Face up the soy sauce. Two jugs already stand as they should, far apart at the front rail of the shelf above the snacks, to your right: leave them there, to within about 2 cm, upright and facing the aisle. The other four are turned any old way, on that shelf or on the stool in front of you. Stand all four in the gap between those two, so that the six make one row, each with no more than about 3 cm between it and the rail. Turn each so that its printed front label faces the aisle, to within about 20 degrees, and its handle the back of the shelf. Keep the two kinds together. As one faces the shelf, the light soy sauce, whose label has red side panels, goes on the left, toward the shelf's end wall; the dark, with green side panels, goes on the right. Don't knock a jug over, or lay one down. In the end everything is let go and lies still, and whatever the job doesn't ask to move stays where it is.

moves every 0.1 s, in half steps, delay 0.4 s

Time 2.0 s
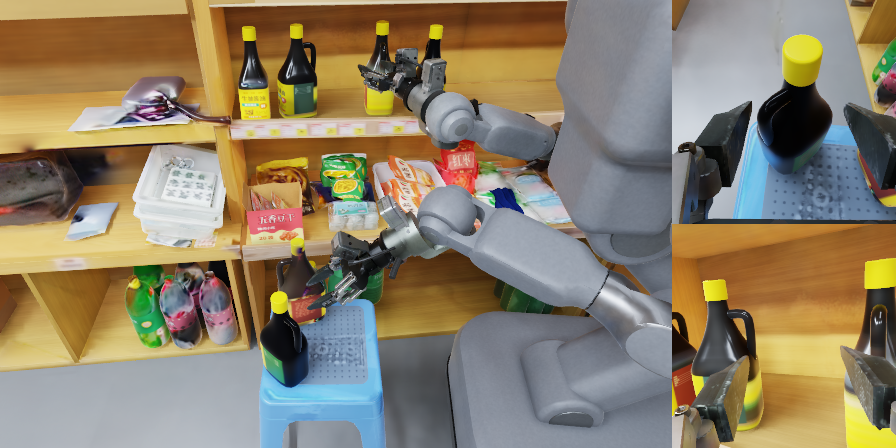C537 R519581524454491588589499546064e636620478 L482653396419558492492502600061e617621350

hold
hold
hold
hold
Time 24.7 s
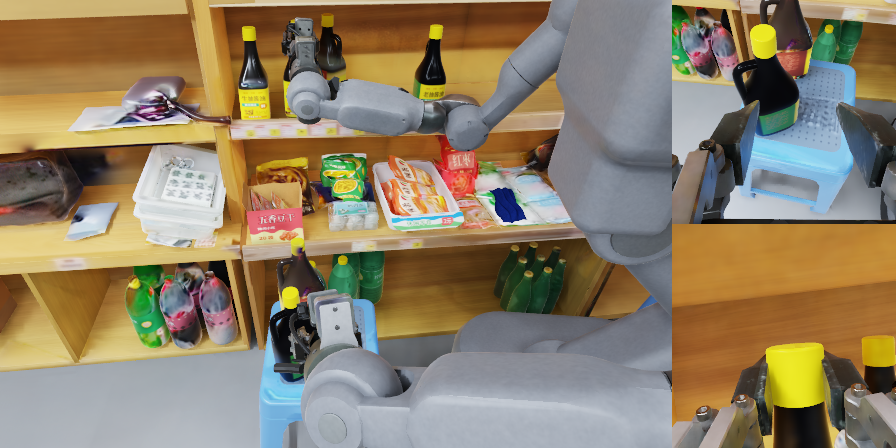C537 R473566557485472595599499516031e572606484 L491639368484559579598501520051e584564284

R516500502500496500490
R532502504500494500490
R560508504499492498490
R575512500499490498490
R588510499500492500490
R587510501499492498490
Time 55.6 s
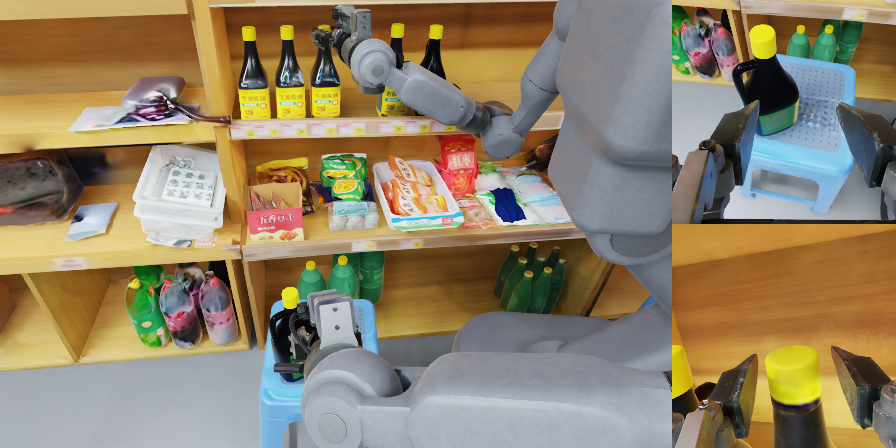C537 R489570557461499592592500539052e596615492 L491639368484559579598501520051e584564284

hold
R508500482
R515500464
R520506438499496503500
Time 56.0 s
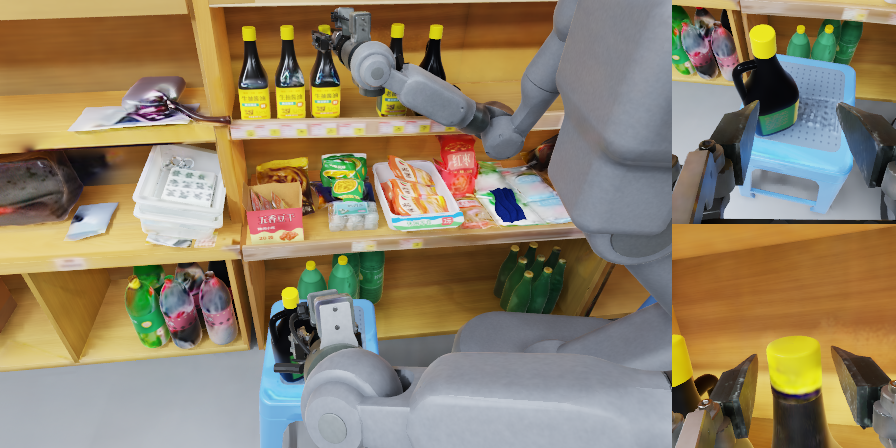C537 R489571557461500592592499539052e597616491 L491639368484559579598501520051e584564284

R525512423501492502500
R521528409500480500500
R516540403500472500500
R508558393500460500500
R498570384500450500500
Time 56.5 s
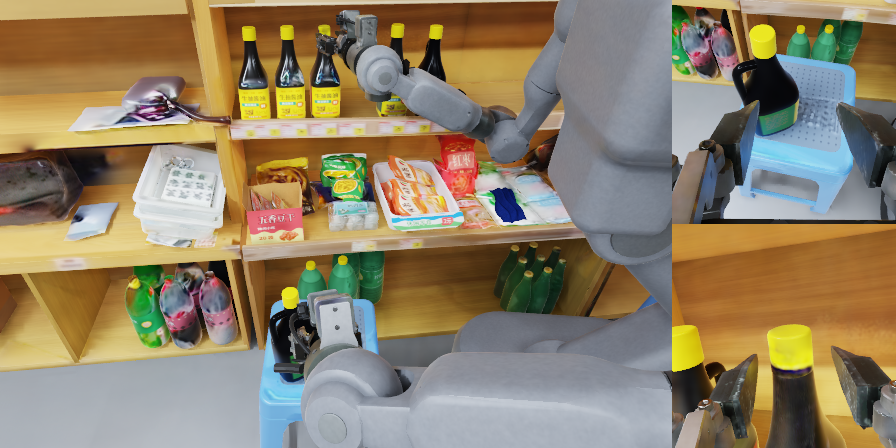C537 R493572546459498591591499541052e602617489 L491639368484559579598501520051e584564284

R496582383501444497500
R494584384501442497500
R495586387501444497500
R493586388500444496500
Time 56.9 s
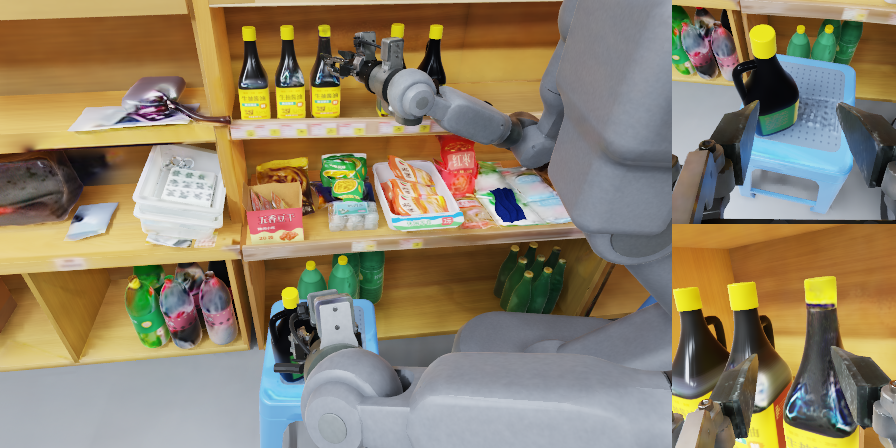C537 R494582525436498577577501564052e620618491 L491639368484559579598501520051e584564284

R493586388502446495500
R494584390503450497500
R494586386501452497505
R494586386501452497505
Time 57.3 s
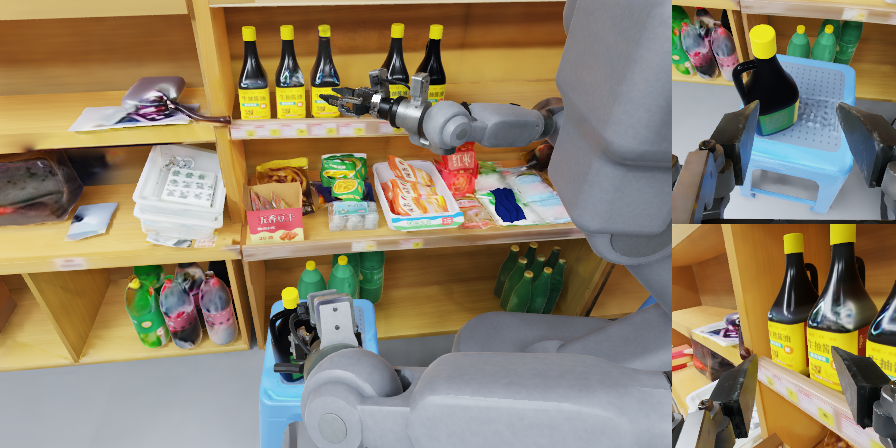C537 R490599498408498540540501592052e639612505 L491639368484559579598501520051e584564284

R493584386501454497500
R491582389503454497500
R489578388502454499500
R488576391502454499500e458512498
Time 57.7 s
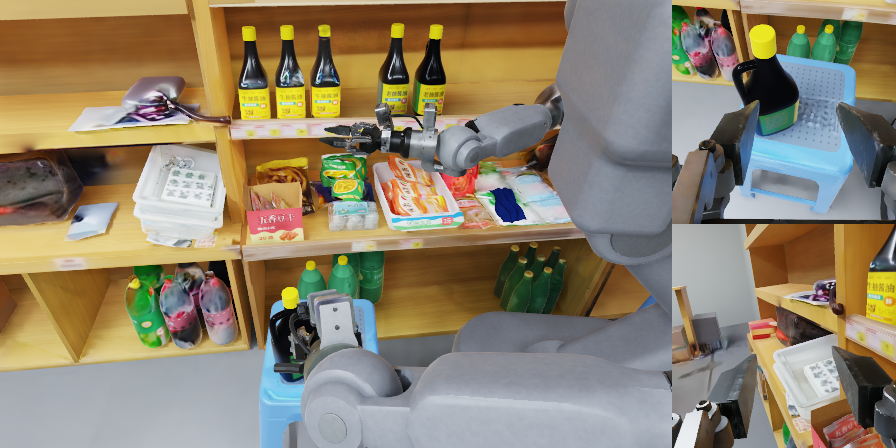C537 R489613476400498509509501600055e642607512 L491639368484559579598501520051e584564284

R487578389502454499500
R486574391500456500500
R483576390502456499500
R481572389502456499500
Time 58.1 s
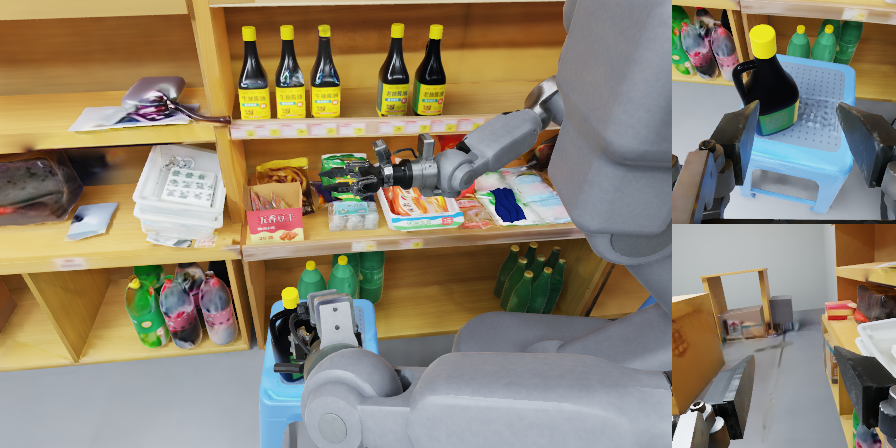C537 R488629452403499474474499597056e636607515 L491639368484559579598501520051e584564284

R476562398500462500500
R470556406500466500500
R474540431500476500500
R473524455501486502500
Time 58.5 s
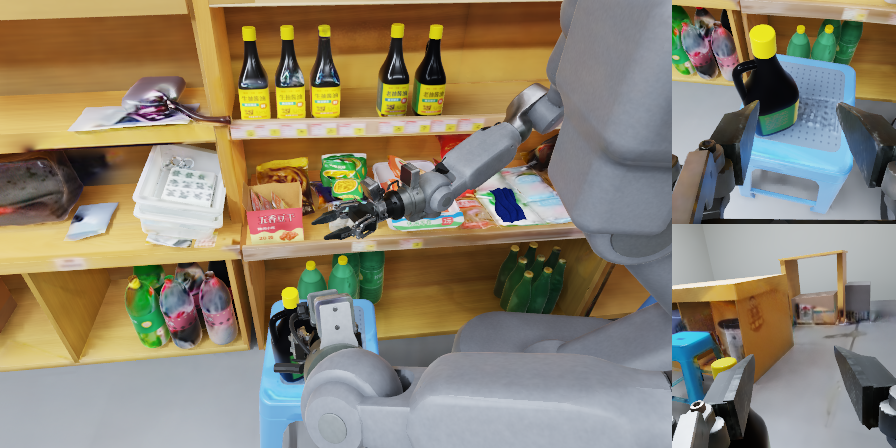C537 R486644428417499444444500583056e623610511 L491639368484559579598501520051e584564284

R485510478
R491502493
R497498499
R497496499
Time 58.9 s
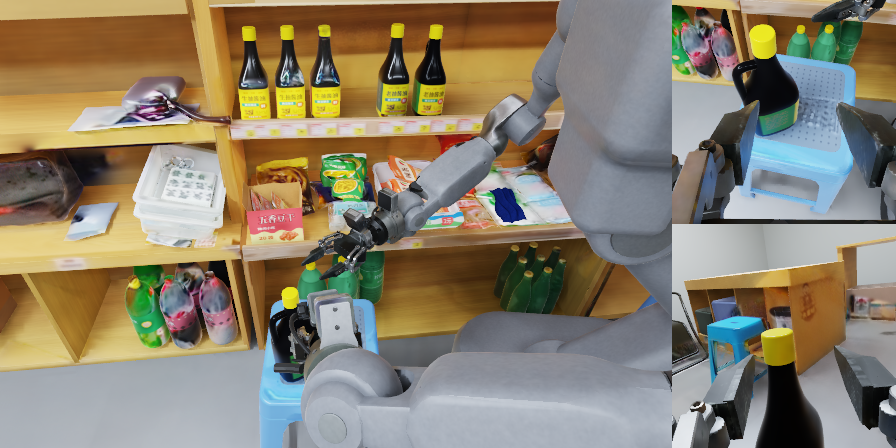C537 R482653413429499429429500571056e610613505 L491639368484559579598501520051e584564284

R497496499
R497496499
R497496499
hold
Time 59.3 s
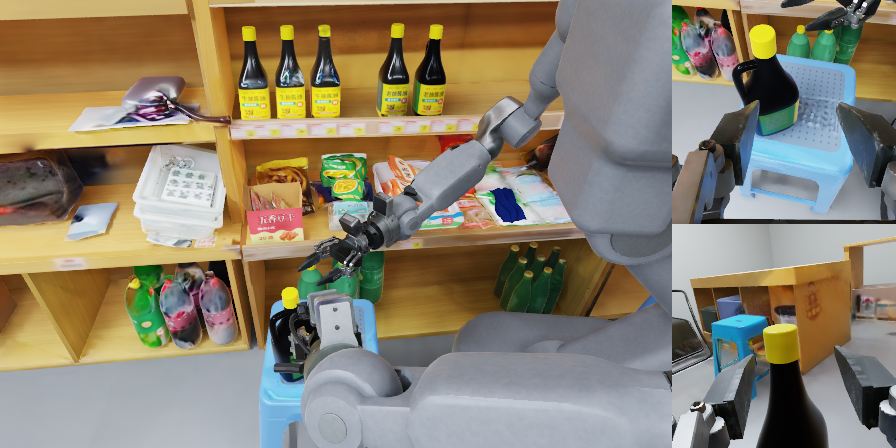C537 R482654412430499429429499570056e608614503 L491639368484559579598501520051e584564284

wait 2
R490508480500496500500
R480516461500492500500
R459516441500492500500
R444516432502492499500
R451508442
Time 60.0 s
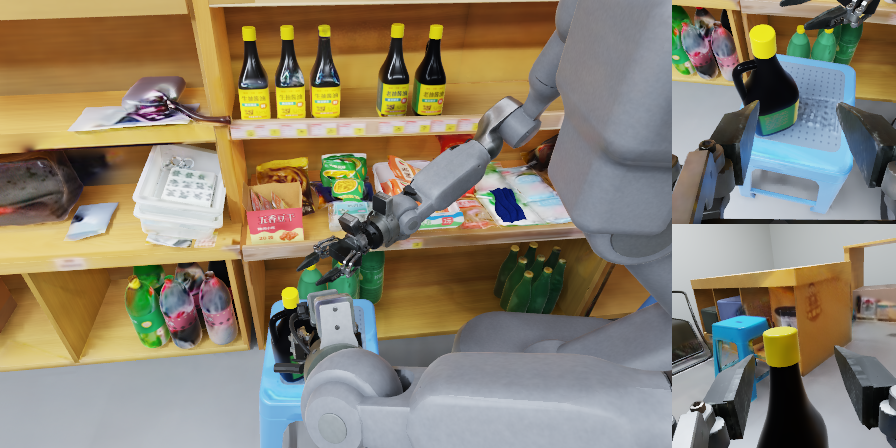C537 R481654411431499428428499569056e605614501 L491639368484559579598501520051e584564284

R463500461
R482502483500500500460
R494502496500500500460
R498502501500500500460
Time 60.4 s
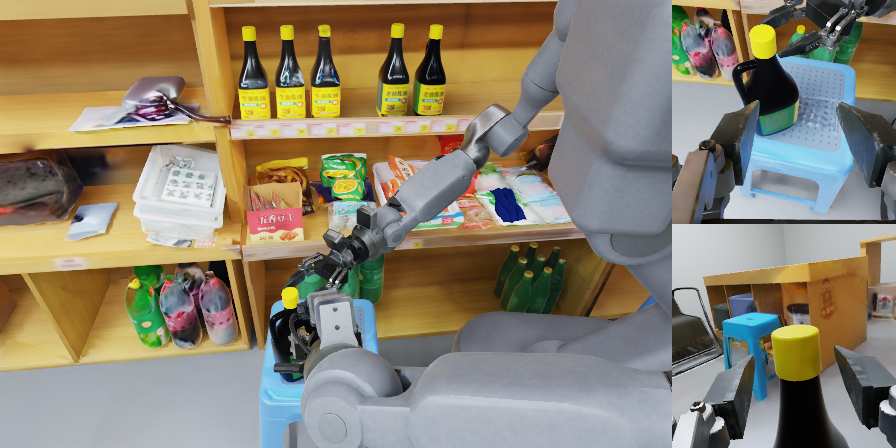C537 R472656398435499424424499565056e596615493 L491639368484559579598501520051e584564284

R501504502500500500470
R501504502500500500471
R501502502502500499471
R500488500
